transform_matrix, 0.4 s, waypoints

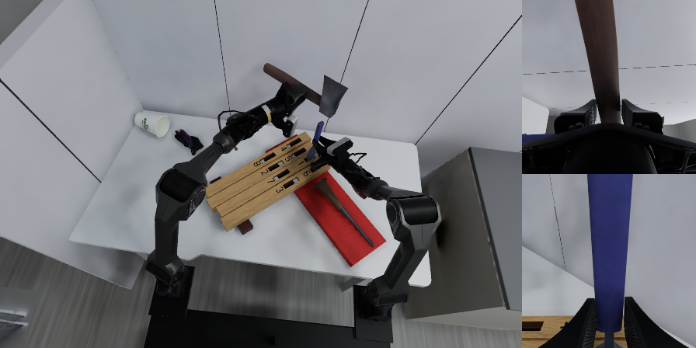R 462 -106 194, 77 62 -15, 63 -77 0, 20. L 502 -29 367, 65 -76 -1, -4 -5 100, 34. Camera -152 46 1089, 46 3 -89, 10 -99 2
right matrix: 0.113 0.632 0.767 0.462 0.098 -0.775 0.624 -0.106 0.989 0.004 -0.150 0.194; gripper: 0.020
left matrix: 0.762 -0.037 0.647 0.502 0.645 -0.047 -0.763 -0.029 0.058 0.998 -0.012 0.367; gripper: 0.034

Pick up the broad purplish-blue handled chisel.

right matrix: 0.113 0.632 0.767 0.461 0.098 -0.775 0.624 -0.107 0.989 0.004 -0.150 0.194; gripper: 0.056
left matrix: 0.756 -0.057 0.652 0.502 0.652 -0.021 -0.758 -0.027 0.057 0.998 0.021 0.387; gripper: 0.000
